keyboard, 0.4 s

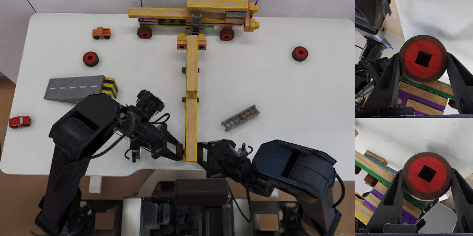R 72 916 198, -53 73 43, -1 50 -86, 51. L 5 915 203, 72 63 -30, 0 43 90, 51. Camera 954, 0 95 32, 100 0 0

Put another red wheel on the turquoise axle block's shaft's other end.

R> a2 r2 x42 L> d2 r1 x41
